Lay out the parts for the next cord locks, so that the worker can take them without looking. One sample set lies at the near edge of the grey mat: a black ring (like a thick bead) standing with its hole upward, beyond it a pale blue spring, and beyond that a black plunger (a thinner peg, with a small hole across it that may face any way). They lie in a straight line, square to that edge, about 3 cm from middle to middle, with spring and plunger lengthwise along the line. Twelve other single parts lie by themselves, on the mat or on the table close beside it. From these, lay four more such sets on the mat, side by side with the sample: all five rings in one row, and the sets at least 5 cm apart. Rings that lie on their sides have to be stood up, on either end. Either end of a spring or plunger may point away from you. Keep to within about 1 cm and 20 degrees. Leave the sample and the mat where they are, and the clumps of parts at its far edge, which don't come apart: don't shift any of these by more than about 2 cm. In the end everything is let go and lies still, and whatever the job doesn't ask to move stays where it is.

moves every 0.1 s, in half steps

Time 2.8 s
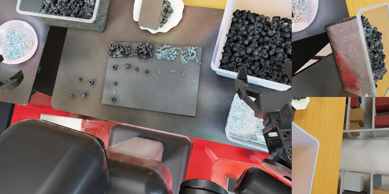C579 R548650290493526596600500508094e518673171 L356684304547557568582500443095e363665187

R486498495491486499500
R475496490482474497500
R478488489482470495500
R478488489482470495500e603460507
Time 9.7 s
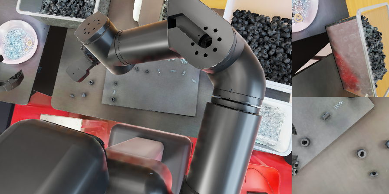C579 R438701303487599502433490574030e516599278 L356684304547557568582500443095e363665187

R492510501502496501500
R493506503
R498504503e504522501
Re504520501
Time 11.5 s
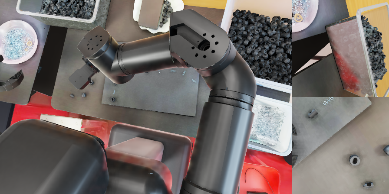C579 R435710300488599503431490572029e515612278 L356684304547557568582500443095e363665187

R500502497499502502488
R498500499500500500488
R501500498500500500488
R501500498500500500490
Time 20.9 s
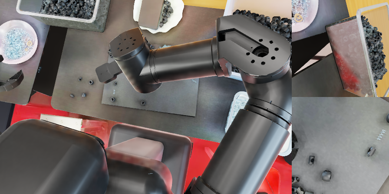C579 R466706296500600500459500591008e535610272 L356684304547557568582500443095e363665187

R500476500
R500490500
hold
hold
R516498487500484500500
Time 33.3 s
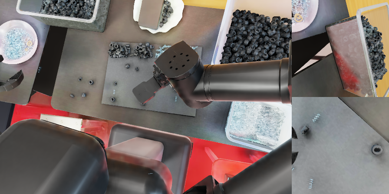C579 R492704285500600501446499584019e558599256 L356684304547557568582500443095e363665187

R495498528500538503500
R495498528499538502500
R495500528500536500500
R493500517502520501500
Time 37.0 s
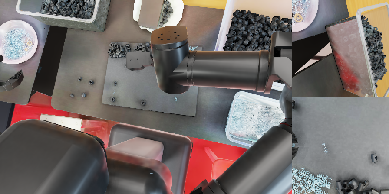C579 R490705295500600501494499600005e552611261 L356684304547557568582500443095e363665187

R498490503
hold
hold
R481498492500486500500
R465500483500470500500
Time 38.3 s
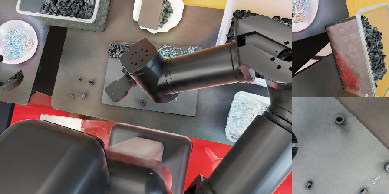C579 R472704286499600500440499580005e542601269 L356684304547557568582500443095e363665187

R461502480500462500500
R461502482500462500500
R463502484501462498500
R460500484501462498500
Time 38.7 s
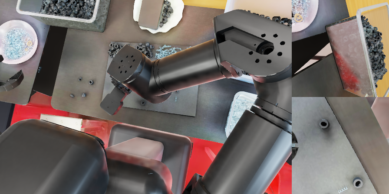C579 R462704281499600499418499557005e535598272 L356684304547557568582500443095e363665187

R461500482501464498500
R460502484501464498500
R460506484500462500500e470512511
R465506487500466500500e479520509
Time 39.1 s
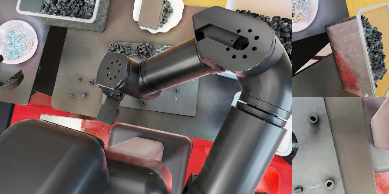C579 R454704277500600499406500534005e528598275 L356684304547557568582500443095e363665187

R475506490500480500500
R480512493502482501500
R483516496502480501500
R489518495500482500500e496532502
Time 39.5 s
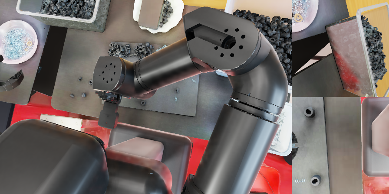C579 R451706276499600500402499520005e525600276 L356684304547557568582500443095e363665187

R490516498500486500500e504538501
R492512497499492502500
R494508501
R499510502
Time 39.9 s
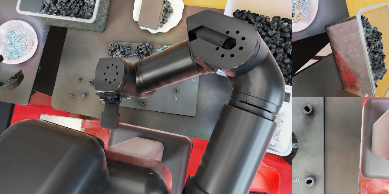C579 R450708275499600500401499515005e526605276 L356684304547557568582500443095e363665187

R497514500500498500500e508534499
R499512502e512538496
R497510498
R497506500
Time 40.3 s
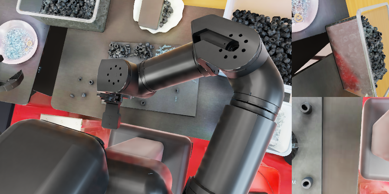C579 R450710275499600499401499514005e527609275 L356684304547557568582500443095e363665187

R499504502500498500514
R499504502500498500510e509524494
R499502502500500500508e509524494
hold
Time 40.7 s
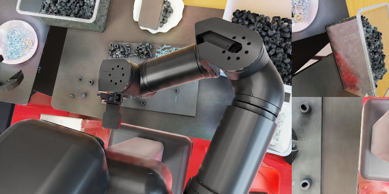C579 R450710275499600499401500513014e528612275 L356684304547557568582500443095e363665187

hold
hold
hold
hold
hold
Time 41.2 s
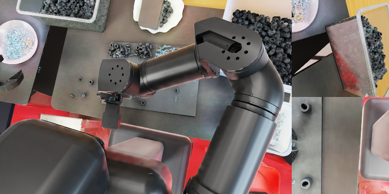C579 R449710275499600499401499513014e528612275 L356684304547557568582500443095e363665187

hold
hold
R500486503500502500500
R500474503500506500500
R498470506500520503500
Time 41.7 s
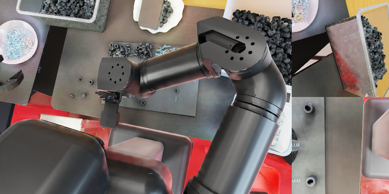C579 R450708276499600499401500516014e529611275 L356684304547557568582500443095e363665187

R496474512500532503500
R497480518500536503516e516524492
R495486521499536504516e513530492
R494494523499536504512
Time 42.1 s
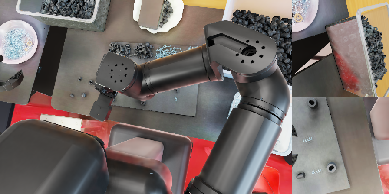C579 R449704280497600501408497540026e532614273 L356684304547557568582500443095e363665187

R496496524498536503505
R496498524498536503500
R496498527500536503500
R496498527500536503500
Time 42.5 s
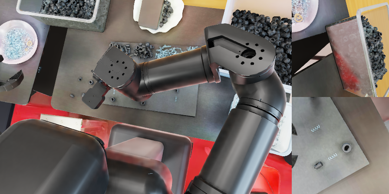C579 R449703287496600502425496565030e531619273 L356684304547557568582500443095e363665187

R493498527500536503500
R492498529502536504500
R492500526502536504500
R494500525500536503500
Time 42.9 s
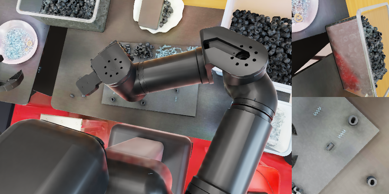C579 R449703293495600504442493581030e529623273 L356684304547557568582500443095e363665187

R494500525500534503500
R494500515500520503500
R495500511500518503500
R497500515500520503500
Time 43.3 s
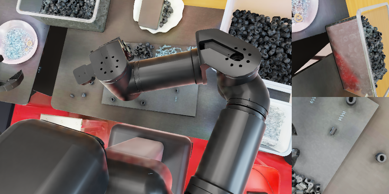C579 R448703297494600506460492591030e526626273 L356684304547557568582500443095e363665187

R495502514500520503500
R496502509500514500500
R495504507500514500500
R497504508500516500500
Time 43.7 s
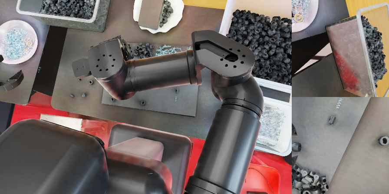C579 R448703300494600508472491595030e523629273 L356684304547557568582500443095e363665187

R495508507500516503500
R494508508500516503500
R498504503500510500500
hold
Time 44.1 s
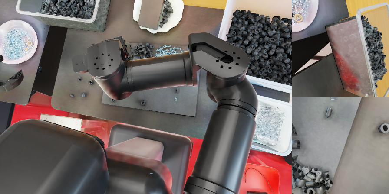C579 R448705301494600508480491598030e521631272 L356684304547557568582500443095e363665187

hold
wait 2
R493514500503494500500
R488530499503490500500
R493532495500492500500
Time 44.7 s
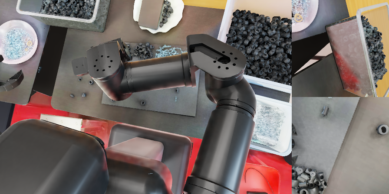C579 R446708301494599509476489596030e521633272 L356684304547557568582500443095e363665187

R500524497
R501516498
R503512500
R503506500500500500494
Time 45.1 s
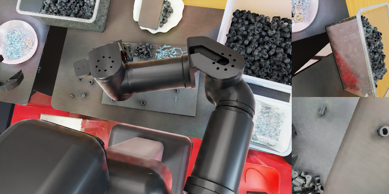C579 R446710301494599509475489596030e521634271 L356684304547557568582500443095e363665187

R503504500500500500494
R501502498500500500488
R501502498500500500488
R501502498500500500488
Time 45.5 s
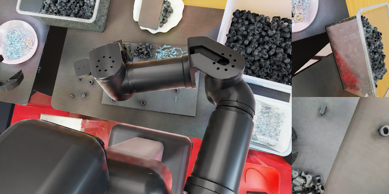C579 R446710301494599510475489596017e521634271 L356684304547557568582500443095e363665187

R501502498500500500490
R501500498500500500491
R501500498498500499492
R500502500498500499495
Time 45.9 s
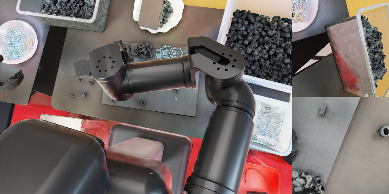C579 R446710301494599509475489596015e521634271 L356684304547557568582500443095e363665187

R500502500500500500504
R500488500
R501474498
R500464500
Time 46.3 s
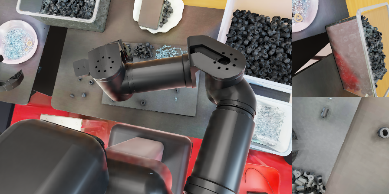C579 R447708301494599509475489596015e521633272 L356684304547557568582500443095e363665187

R498462503
R498476503
R498488503
R498496499
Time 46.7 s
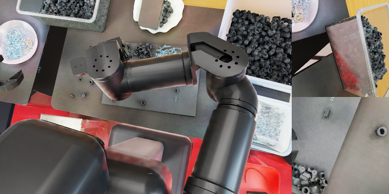C579 R446704301494599510475489596015e522631272 L356684304547557568582500443095e363665187

R498496499
R498496499
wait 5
R512500489497514508500
R527498480495526518500
R534500470494530523500
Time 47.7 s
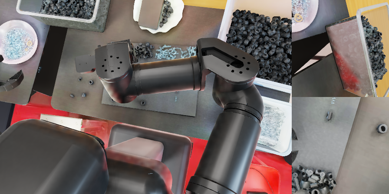C579 R450703299487599509488490599015e527636268 L356684304547557568582500443095e363665187

R532500469496530524500
R531500470495526528500
R518500481498518513500
R518498481499522512500e495600416
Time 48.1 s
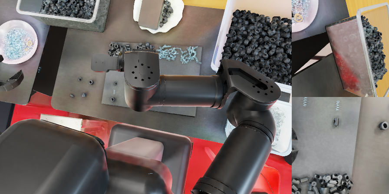C579 R456703295475597509503492600015e537646259 L356684304547557568582500443095e363665187

R524498473500530517500e494616391
R538508453497538525500e506622360
R548510446498544530500e514610341
R548510446499542529500e516584345
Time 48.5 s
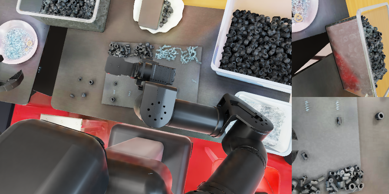C579 R462702290464591518528492596015e537665235 L356684304547557568582500443095e363665187

R538506456502534526500
R533500467506530523500
R536500467506530523500
R536500467507532525500
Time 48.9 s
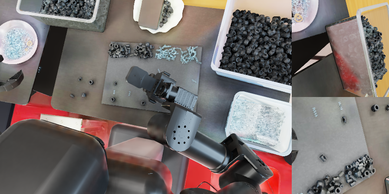C579 R469702283454583532549494587015e537673209 L356684304547557568582500443095e363665187

R536498467506532519500
R526498477505518511500
R532488483506520509500e617424494
R528496485509516511500e652380499
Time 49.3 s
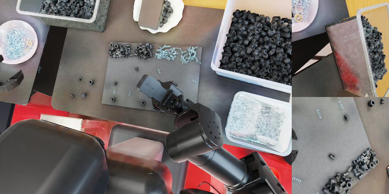C579 R471703280451579538557496582015e547667198 L356684304547557568582500443095e363665187

R539490476515528518500e687316485
R553484466517542524500e696266479
R572482460515558530500e673250473
R592490460511570532500e632268473
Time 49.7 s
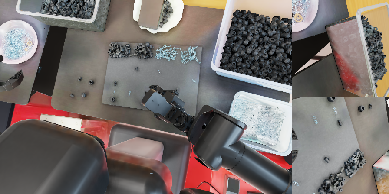C579 R471700276446566551563492577015e568645196 L356684304547557568582500443095e363665187

R605500459508572530500e583314473
R603510455510566524500e546370473
R587518449512556521500e520430475
R558522448512540514500e502480480
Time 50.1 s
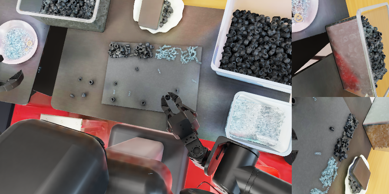C579 R486699270461551576588498547015e577625191 L356684304547557568582500443095e363665187

R528522464505518506500
R514520480507512505500
R514520488511516505500
R510526482508516506500
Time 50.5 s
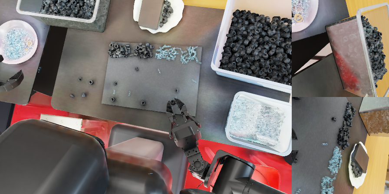C579 R490702267467544583593499537015e575628190 L356684304547557568582500443095e363665187

R509522484507512505500
R505514489503506502500
R502514494e500510517
R501512498501502498500e499510522
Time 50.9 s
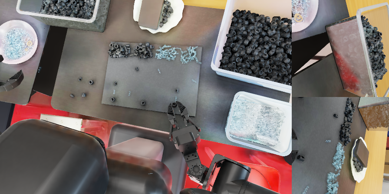C579 R491705265471541586595500532015e574632190 L356684304547557568582500443095e363665187

R500514500
R500512497502502501500
R501510498
R500510497
